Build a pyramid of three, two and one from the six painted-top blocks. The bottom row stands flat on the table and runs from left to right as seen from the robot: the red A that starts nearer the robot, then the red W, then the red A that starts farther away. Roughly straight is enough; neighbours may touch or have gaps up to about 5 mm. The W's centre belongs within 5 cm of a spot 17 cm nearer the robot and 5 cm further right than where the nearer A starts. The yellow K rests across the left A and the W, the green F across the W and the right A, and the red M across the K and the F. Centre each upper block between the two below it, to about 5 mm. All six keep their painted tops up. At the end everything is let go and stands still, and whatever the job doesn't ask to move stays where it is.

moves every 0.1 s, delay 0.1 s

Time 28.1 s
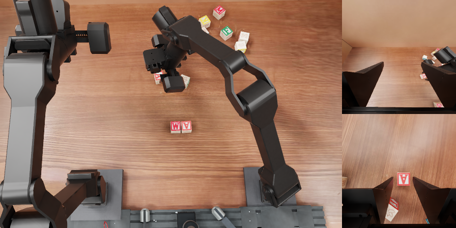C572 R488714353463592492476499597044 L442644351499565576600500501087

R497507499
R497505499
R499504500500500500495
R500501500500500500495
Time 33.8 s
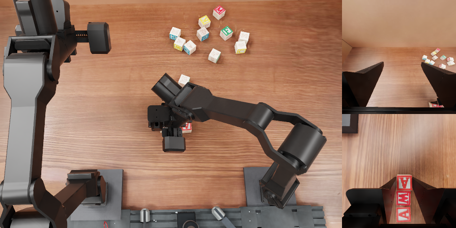C572 R491716311462592499496500600030 L442644351499565576600500501087

R500503500
R500501499500499501514
R500500499500500501514
R500500500500500500509
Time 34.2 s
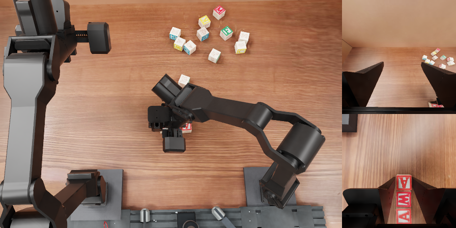C572 R491717311461592498496500600041 L442644351499565576600500501087

hold
hold
hold
hold
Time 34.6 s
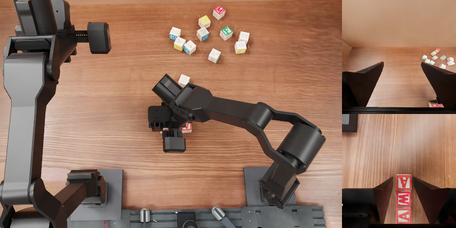C572 R491717311461592499496500600043 L442644351499565576600500501087

R500492500
R500484500
R500478501
R501476502
R502474506
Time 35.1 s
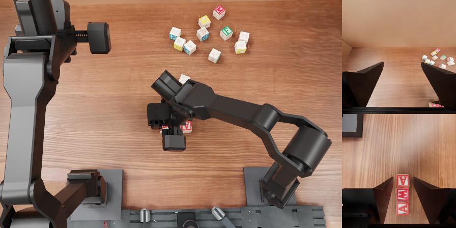C572 R491712311461592498496500600043 L442644351499565576600500501087

R505475509
R503485507
R501495502
hold
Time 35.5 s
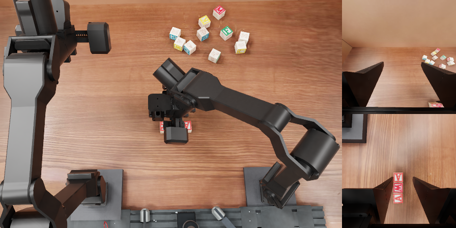C572 R492703314461592499496500600043 L442644351499565576600500501087

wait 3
R499499504500501500500
R498498516500505500500
R497496533500511501500
R499495550501517501500
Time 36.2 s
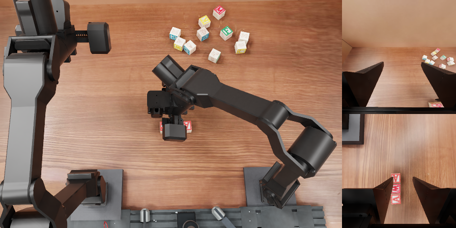C572 R492703316461592499498500600043 L442644351499565576600500501087

R503495564501521501500
R509496575500524501500
R516498583500527501500
R524500586501529501500
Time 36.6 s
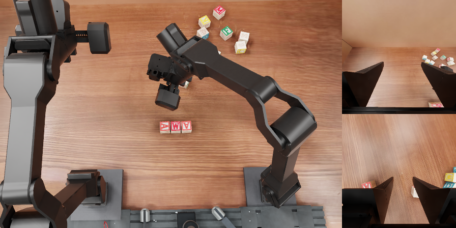C572 R493701345462592512530499596043 L442644351499565576600500501087

R533502586501529502500
R542504584501529502500
R548506577501528502500
R551508568501526502500
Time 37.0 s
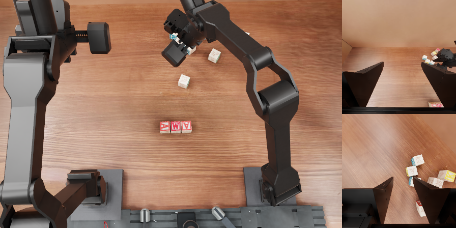C572 R506703379468591528565499576043 L442644351499565576600500501087

R549509556501523502500
R543508544501519502500
R534507531501514501500
R521503519501508500500
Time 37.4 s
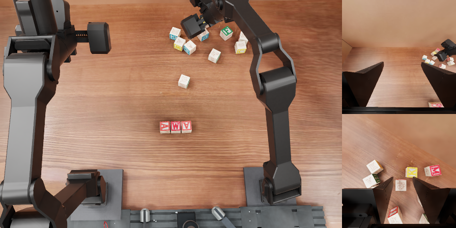C572 R523707399476590537584500555043 L442644351499565576600500501087

R508502508500503500500
hold
hold
hold
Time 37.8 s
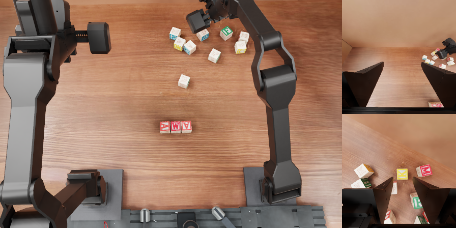C572 R528708404478590539587500549043 L442644351499565576600500501087

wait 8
R499503501
R498506501
R498510504
R497511506
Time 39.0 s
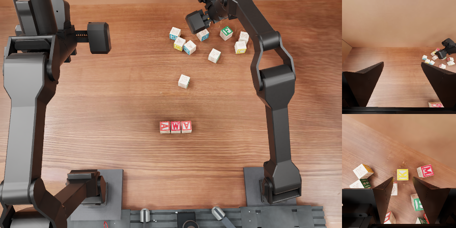C572 R527709404478590538587500549043 L442644351499565576600500501087

R498511505
R498511506
R497512506
R498509505
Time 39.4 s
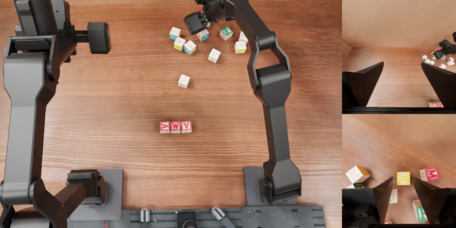C572 R526714406478590538587500549043 L442644351499565576600500501087

R498506503
R500505503
R500504502500499500495
R500501501500499500495
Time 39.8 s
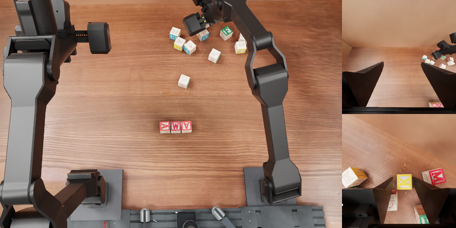C572 R525716407478590538587500549043 L442644351499565576600500501087

R501499501500500500492
R500500500500500500492
R500500500500500500492
R500500500500500500492
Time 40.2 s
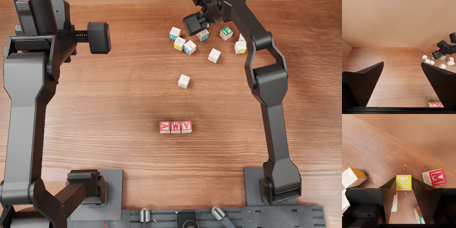C572 R525717407478590538587500550031 L442644351499565576600500501087

R500500500500500500495
R500501500500500500495
R500493500500500500506
R500485500
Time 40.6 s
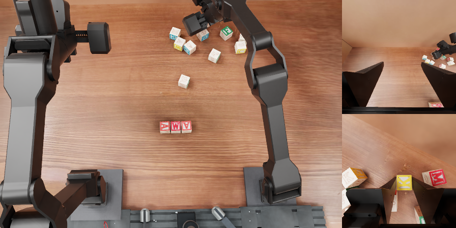C572 R525717407478590538587500550030 L442644351499565576600500501087

R500477500
R500476499
R498475493
R497475488
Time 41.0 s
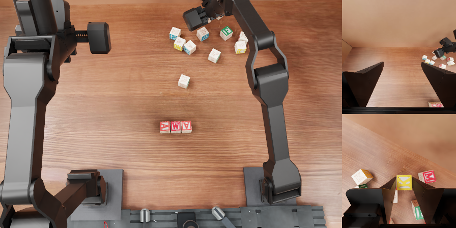C572 R525709407478590538587501550030 L442644351499565576600500501087

R498483492
R500494497
hold
hold
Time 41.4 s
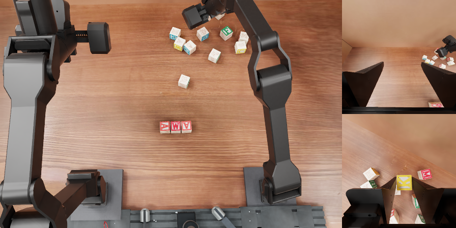C572 R524703404478590538587500550030 L442644351499565576600500501087

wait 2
R497499499
R492498493500497500500
R485496486500493500500
R478495477499490499500
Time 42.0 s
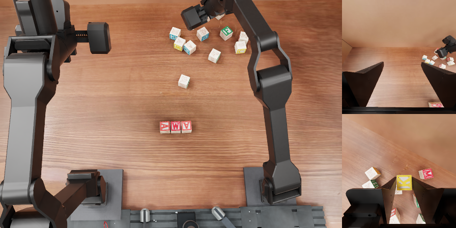C572 R523703403477590537586501552030 L442644351499565576600500501087

R473494469499487499500
R469493462499484499500
R468493455500482499500
R468494449500480499500
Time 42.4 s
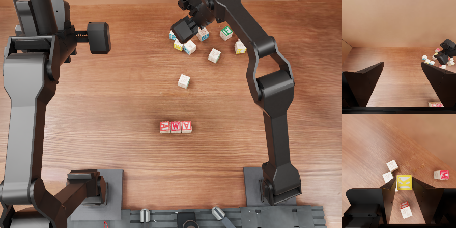C572 R514700392472590532576501564030 L442644351499565576600500501087

R468495442500479500500
R472497437500479500500
R477500433500478499500
R481501431500477499500
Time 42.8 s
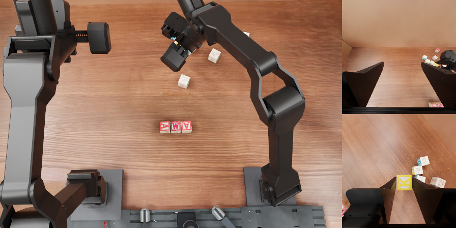C572 R502698369464590523555501583030 L442644351499565576600500501087

R486503431500478500500
R491505432500479501500
R495507435500480501500
R500508440500482500500
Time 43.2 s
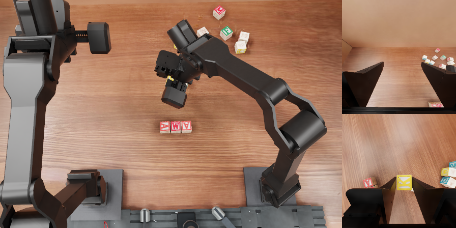C572 R496699338458590510524501597030 L442644351499565576600500501087

R503509447501483500500
R505508455501486501500
R505507463500488501500
R504505473500492500500
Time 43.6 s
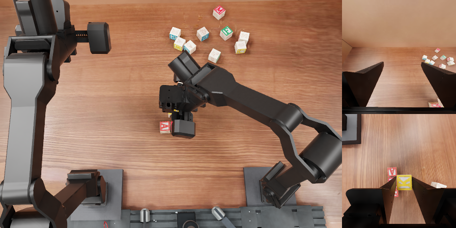C572 R498702317456590501502500600030 L442644351499565576600500501087

R503503484500495500500
R501501494
hold
hold
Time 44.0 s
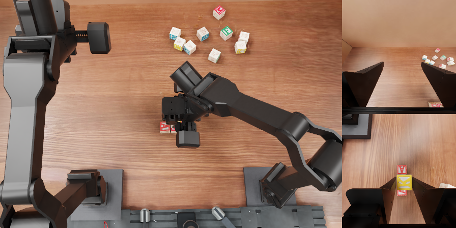C572 R499703312456590498496500600030 L442644351499565576600500501087

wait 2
R497502500
R495504500
R492507500
R490509500
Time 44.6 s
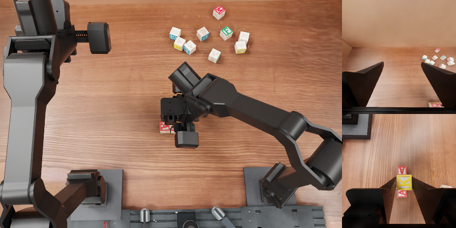C572 R498704312456590498496500600030 L442644351499565576600500501087

R493507500
R496506500
R498507500
R498507500
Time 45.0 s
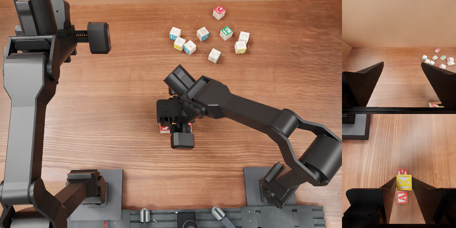C572 R496707311456590498496500600030 L442644351499565576600500501087

R499505500
R500503501
R500502500
R500501500500501500514
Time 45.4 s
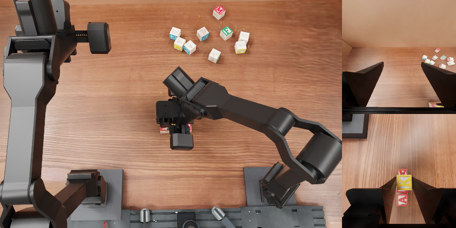C572 R495708311456590498496500600030 L442644351499565576600500501087

R500501500500500500514
R500500501500500500509
hold
hold
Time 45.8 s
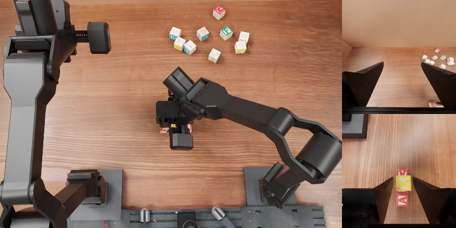C572 R495709311456590498496500600044 L442644351499565576600500501087

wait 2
R500492500
R500484500
R501478501
R501476501
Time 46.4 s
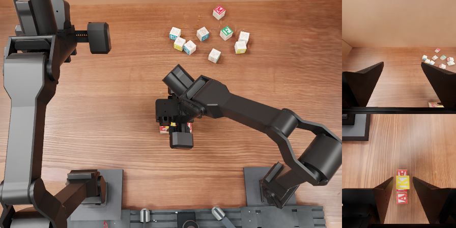C572 R495706312456590498496500600044 L442644351499565576600500501087

R504476505
R507475508
R505485506
R501495502
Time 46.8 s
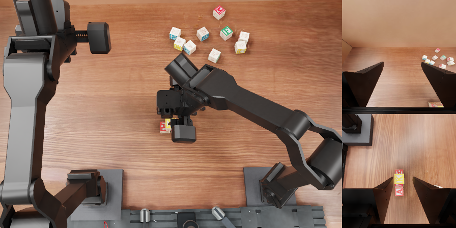C572 R496696314456590498497500600044 L442644351499565576600500501087

hold
hold
hold
R501501507500502500500
R504500526500508500500
